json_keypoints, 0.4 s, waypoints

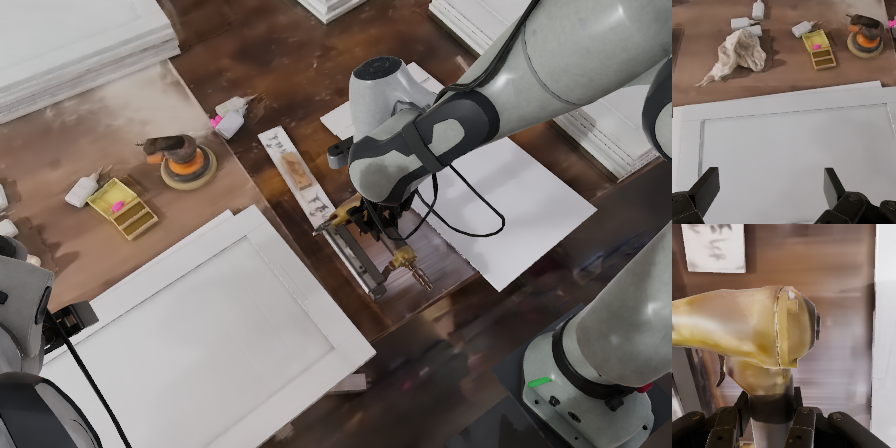R 379 -170 84, -21 0 -98, -2 -100 0, 36. L 347 354 386, 47 1 -89, 0 -100 -1, 87. Camera 17 175 962, 42 -27 -87, -55 -84 0
{"right": {"points": [403.8, -170.1, 201.6, 379.6, -141.6, 84.2, 378.5, -197.9, 84.2]}, "left": {"points": [291.3, 353.9, 492.5, 346.9, 300.9, 385.9, 347.4, 408.1, 386.7]}}

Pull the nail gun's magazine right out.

{"right": {"points": [429.2, -272.3, 216.8, 412.1, -251.8, 99.4, 402.7, -269.5, 99.4]}, "left": {"points": [322.8, 241.3, 453.6, 363.9, 191.8, 346.1, 384.6, 260.6, 346.4]}}
